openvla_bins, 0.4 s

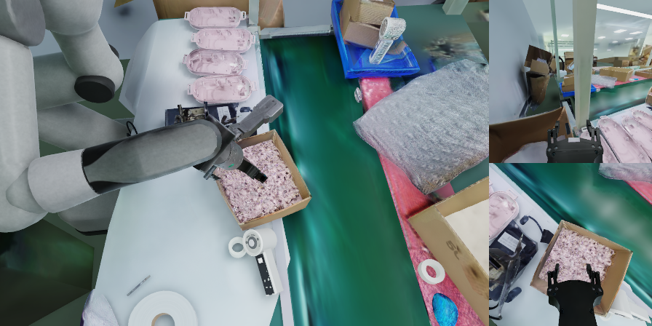R 12 8 801, 30 16 94, 72 62 -33, 69. L -72 -623 1032, 95 30 11, -22 86 -45, 69. Camera 790, -1 -46 -89

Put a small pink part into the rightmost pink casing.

128 133 137 128 125 124 80 128 128 128 128 128 128 255
